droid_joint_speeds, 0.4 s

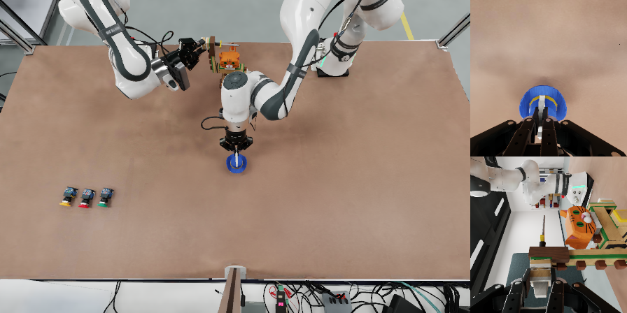R joints 30 -2 2 -153 81 88 -62, 132 -118 286, -65 76 -4, 2 -3 -100, 31. L joints -62 38 15 -97 5 144 124, 516 14 104, 26 0 -97, -6 100 -2, 8. Camera 826 28 928, -33 -2 -94, 0 100 -2

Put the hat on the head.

[0.00, 0.00, 0.00, 0.00, 0.00, 0.00, 0.00, 1.00, 0.01, 0.01, -0.01, 0.02, 0.01, -0.03, -0.02, 1.00]
